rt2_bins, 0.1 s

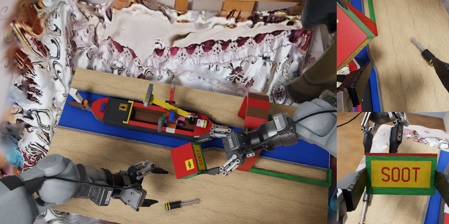R 400 -2 334, -19 90 -40, 97 24 9, 76. L 340 83 278, 14 -71 -69, -83 29 -47, 77. Camera 106 59 1290, 40 1 -92, 3 -100 0

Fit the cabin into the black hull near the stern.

0 128 128 128 128 128 128 166 130 127 138 132 118 118 47
